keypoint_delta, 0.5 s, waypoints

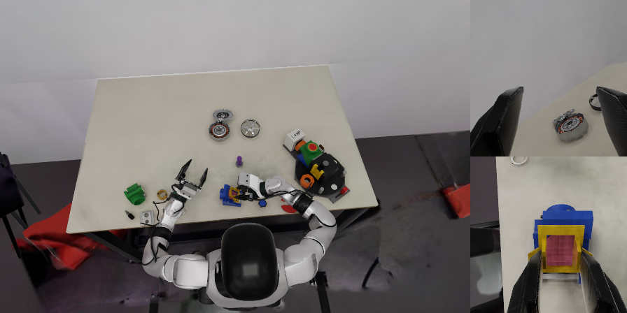R 13 978 400, -82 57 8, 11 1 99, 31. L -129 870 456, 47 -36 81, 83 48 -28, 60. Camera 1049, 0 87 50, 100 0 0

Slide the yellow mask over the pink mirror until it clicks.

R497505501503502515501502489 L499500501505502498497498501
